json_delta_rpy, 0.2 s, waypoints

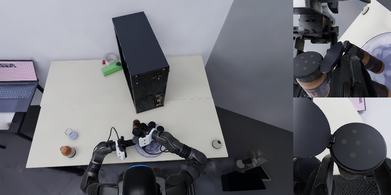R 305 17 185, 47 82 -33, 57 0 82, 41. L 239 22 166, 17 -98 -12, -57 0 -82, 0. Camera -9 -25 1117, 47 -2 -88, -6 -100 -1

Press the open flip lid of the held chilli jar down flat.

{"right": {"position": {"x": -0.1, "y": 0.1, "z": 0.0}, "rotation": {"roll": -0.1, "pitch": 0.0, "yaw": -0.1}, "grip": 0.00}, "left": {"position": {"x": -4.1, "y": -2.7, "z": 37.1}, "rotation": {"roll": 0.3, "pitch": 0.1, "yaw": 0.0}}}
